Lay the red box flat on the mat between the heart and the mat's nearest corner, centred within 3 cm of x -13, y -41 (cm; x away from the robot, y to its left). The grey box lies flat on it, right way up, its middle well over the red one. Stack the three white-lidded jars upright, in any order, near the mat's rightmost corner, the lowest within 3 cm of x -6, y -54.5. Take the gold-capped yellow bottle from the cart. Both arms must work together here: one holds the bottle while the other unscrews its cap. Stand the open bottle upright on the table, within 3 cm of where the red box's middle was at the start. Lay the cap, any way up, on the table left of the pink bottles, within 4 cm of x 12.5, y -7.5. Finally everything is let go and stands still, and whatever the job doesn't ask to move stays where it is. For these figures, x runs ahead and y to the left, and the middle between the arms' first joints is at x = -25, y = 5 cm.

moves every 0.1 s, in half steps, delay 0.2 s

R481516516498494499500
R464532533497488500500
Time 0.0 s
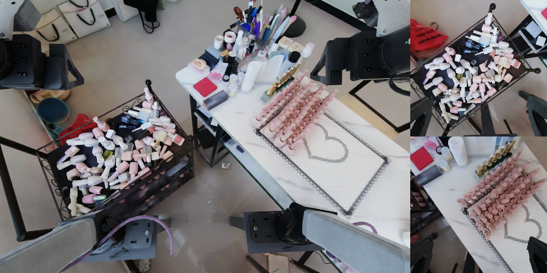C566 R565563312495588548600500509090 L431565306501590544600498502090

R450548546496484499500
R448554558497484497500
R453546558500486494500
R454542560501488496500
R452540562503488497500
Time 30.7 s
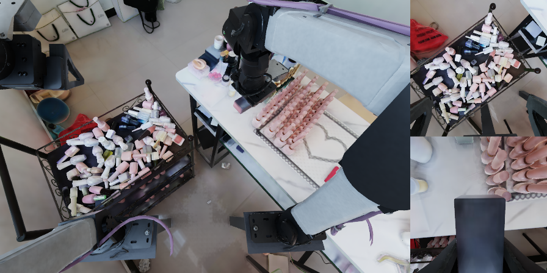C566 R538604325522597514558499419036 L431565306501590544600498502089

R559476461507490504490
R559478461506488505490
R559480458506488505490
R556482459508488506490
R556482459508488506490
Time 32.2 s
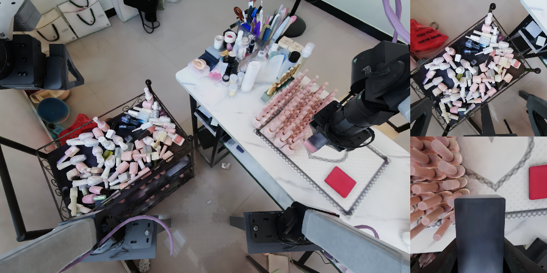C566 R582603294518598512559500419036 L431565306501590544600498502089

R558504476511480499490
R559508477513480498490
R561512481514478496490
R560516483514480496490
R561518484514478493490
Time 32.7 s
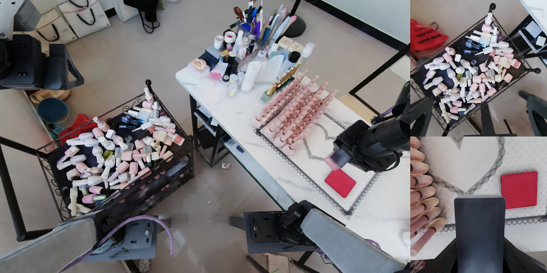C566 R595608284516598512559500419036 L431565306501590544600498502089

R563524488514478493490
R563528488514480493490
R559538493514480493490
R555546497513480490490
R549544505513482490490
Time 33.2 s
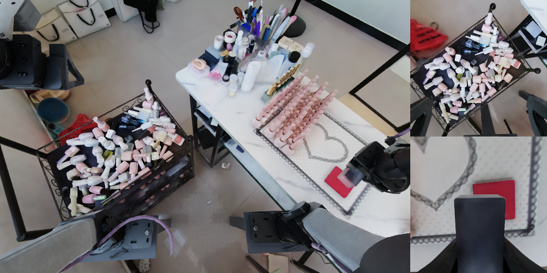C566 R606616275514598513561502421036 L431565306501590544600498502089

R538542514513484490490
R530534523515486489490
R523530525515488489490
R519516524513492490490
R519510524512494489490
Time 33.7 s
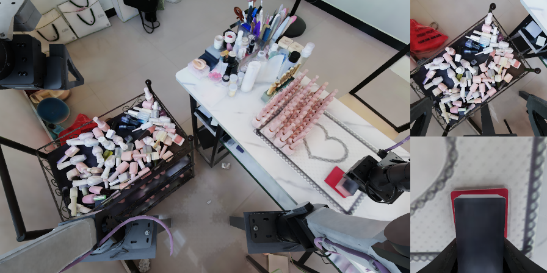C566 R610628272512598514565503424036 L431565306501590544600498502089

R519508524512494489490
R515510523512494492490
R513510519511496493490
R513506519511494493490
R514504517509496492490
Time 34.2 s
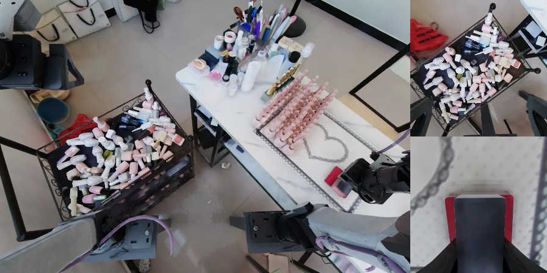C566 R611633273514598515565503424036 L431565306501590544600498502089

R515504513506496492490
R515500513505496491490
R514496512505496491490
R511496509505496494490
R508494509504496495490
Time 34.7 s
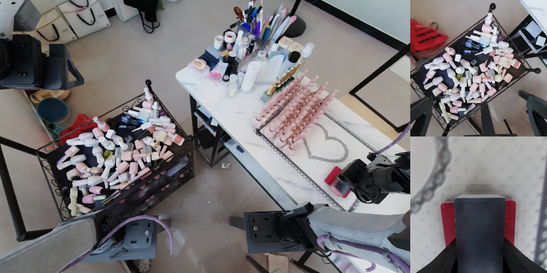C566 R612635273516597516565502424036 L431565306501590544600498502089

R506494508504496495490
R505494510504496495490
R506494508504496495490
R506494508504496495490
R505494507504496495490
R505494507504496495490
R503494508504496495490
R503494508504496498490
R503494508
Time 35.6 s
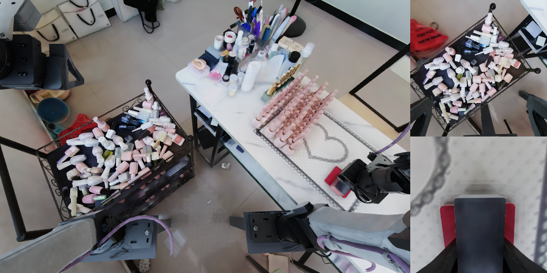C566 R612635273517597517565502424036 L431565306501590544600498502089

R505494507
R503494508
R503494508
R503494508
R503494508
R503494508
R505494507
R505494507
R505494507
R505494507
R505494507
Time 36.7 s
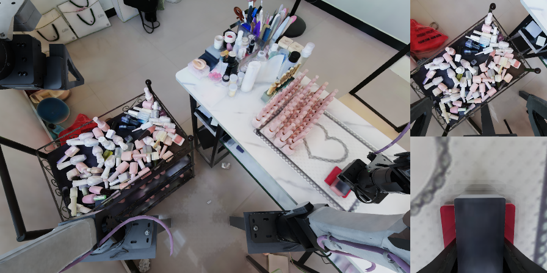C566 R612635273517597517566502425036 L431565306501590544600498502089

R505494507
R505494507
R505494507503500497525
R505494507503500497525
R503494505503500497523
R505494504
R505494504
R505494504
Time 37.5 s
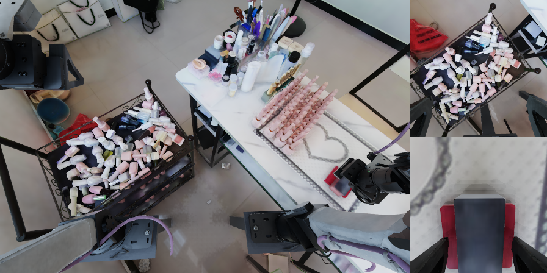C566 R612635273517597517567502425060 L431565306501590544600498502089

R503466505
R503438505
R489402519505496497500
R471384531505492497500
R434396546506484502500
R410414552505480507500
R406440549503482508500
